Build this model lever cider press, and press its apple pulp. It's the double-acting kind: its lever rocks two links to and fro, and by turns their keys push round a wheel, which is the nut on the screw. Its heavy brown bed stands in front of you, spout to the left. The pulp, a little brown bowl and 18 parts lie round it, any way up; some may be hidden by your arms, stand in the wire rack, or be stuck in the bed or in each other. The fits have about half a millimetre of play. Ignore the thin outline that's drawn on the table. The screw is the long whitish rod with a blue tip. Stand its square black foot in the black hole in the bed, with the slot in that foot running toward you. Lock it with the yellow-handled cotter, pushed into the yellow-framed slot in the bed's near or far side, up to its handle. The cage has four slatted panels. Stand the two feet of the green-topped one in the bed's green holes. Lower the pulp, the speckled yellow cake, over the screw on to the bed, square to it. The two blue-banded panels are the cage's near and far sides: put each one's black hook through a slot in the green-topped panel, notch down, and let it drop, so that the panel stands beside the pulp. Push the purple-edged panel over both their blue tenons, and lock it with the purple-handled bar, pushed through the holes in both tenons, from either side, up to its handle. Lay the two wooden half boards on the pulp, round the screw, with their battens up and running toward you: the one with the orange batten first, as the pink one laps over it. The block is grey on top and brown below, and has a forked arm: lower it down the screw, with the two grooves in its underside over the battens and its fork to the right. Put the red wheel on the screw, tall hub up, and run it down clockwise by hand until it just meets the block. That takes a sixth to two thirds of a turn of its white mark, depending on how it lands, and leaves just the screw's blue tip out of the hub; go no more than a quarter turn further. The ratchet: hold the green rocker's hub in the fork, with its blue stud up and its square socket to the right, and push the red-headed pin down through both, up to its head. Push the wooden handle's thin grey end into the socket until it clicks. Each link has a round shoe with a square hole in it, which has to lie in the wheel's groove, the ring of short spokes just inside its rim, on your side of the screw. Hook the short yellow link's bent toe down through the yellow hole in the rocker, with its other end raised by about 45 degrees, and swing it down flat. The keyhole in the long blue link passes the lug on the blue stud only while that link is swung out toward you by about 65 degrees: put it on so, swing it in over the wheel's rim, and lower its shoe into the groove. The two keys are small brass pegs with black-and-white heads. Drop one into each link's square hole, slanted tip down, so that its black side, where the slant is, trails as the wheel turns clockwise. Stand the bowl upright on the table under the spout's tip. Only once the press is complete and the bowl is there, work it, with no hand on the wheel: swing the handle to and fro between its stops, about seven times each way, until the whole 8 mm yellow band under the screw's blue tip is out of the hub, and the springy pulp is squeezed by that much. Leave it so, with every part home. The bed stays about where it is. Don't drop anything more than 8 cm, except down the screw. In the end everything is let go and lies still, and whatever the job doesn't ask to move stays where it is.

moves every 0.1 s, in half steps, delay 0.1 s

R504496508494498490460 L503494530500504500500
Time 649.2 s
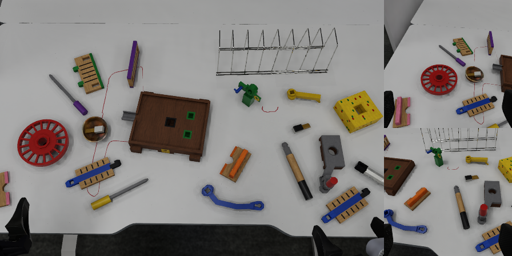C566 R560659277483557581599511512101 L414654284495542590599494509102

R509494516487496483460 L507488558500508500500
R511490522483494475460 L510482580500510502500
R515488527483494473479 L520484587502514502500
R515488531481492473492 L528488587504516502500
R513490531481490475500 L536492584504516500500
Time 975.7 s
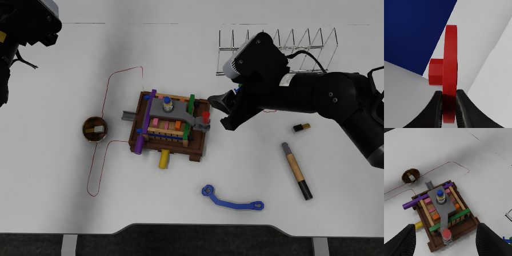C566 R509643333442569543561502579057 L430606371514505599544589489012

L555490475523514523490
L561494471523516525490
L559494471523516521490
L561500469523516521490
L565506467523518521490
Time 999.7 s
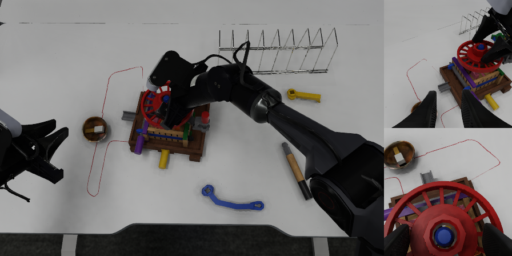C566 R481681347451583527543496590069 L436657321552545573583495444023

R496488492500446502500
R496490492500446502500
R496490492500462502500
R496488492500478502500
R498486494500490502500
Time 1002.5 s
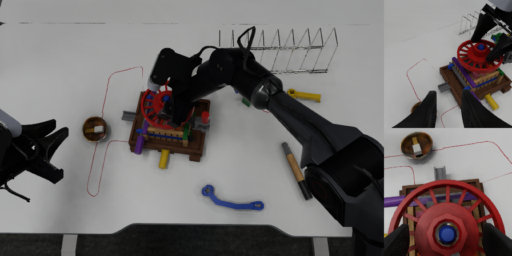C566 R482680346450585518528496596069 L436657321552545573583495444023

hold
hold
R500500500500500500460
R500500500500500500460
R500500500500500500460
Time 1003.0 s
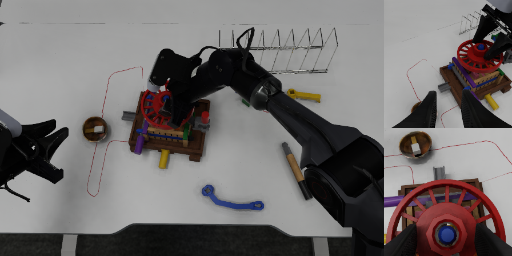C566 R482680346451585518528496596045 L436657321552545573583495444023

R500500500498500500464
R500500500498500500464
R500500500500500500464
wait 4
R500500500500512506490
R502502500501526512490
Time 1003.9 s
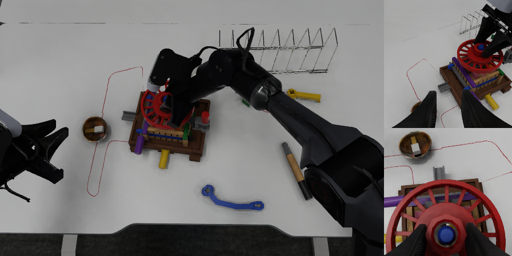C566 R482680346451585519529496595036 L436657321552545573583495444023

R502502500500540510490
R498502502500546508490
R498502502498548504490
R498502502500546502490
R498504502500548502490
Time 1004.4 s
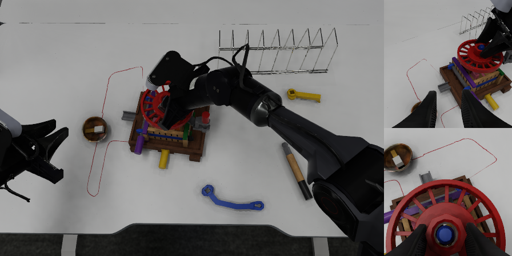C566 R481679346454583533554497584036 L436657321552545573583495444023

R498504502500548502490
R498504502500548502490
R498504502500546502490
R498504502500546502490
R500504502500546502490
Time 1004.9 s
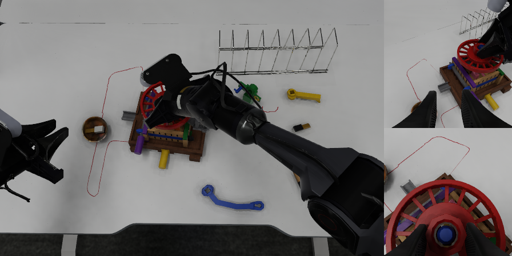C566 R481679347468583546579496561036 L436657321552545573583495444023

R500506504500548500490
R500504504500548500490
R500504504500548500490
R500504504500548500490
R500504504500548500490
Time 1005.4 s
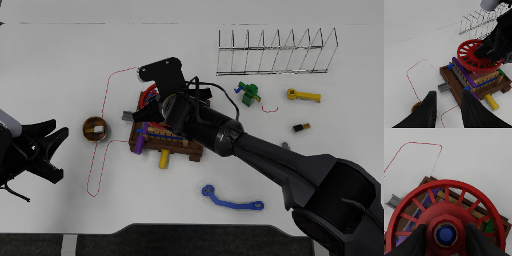C566 R481679348487583555596496528036 L436657321552545573583495444023

R500504504500546500490
R500504504500546500490
R500504504500546500490
R500504502500546500490
R500504502502546500490
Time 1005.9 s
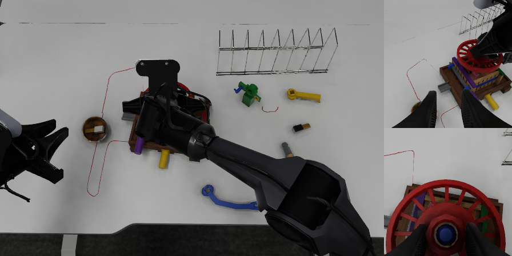C566 R481680349506583555600497494036 L436657321552545573583495444023

R500504502502532498490
R500504502502516498490
R498504502
R498504502
R498504502
